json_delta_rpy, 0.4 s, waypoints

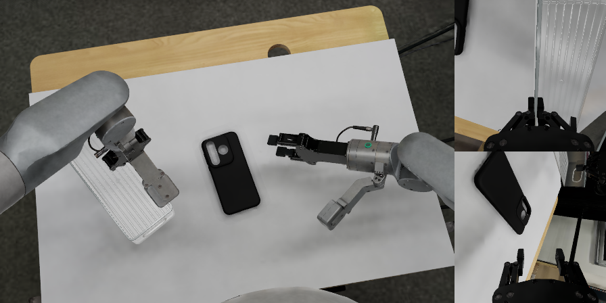R 416 -126 96, 37 83 -41, 22 35 91, 44. L 436 153 109, 0 0 -100, -50 87 0, 3. Camera 132 23 1124, 27 -4 -96, -16 -99 0

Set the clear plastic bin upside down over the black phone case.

{"right": {"position": {"x": -1.6, "y": -1.7, "z": 2.2}, "rotation": {"roll": 1.7, "pitch": 1.6, "yaw": -1.1}, "grip": 0.65}, "left": {"position": {"x": 0.8, "y": -2.3, "z": 4.6}, "rotation": {"roll": -1.7, "pitch": -1.0, "yaw": 0.2}, "grip": 0.00}}
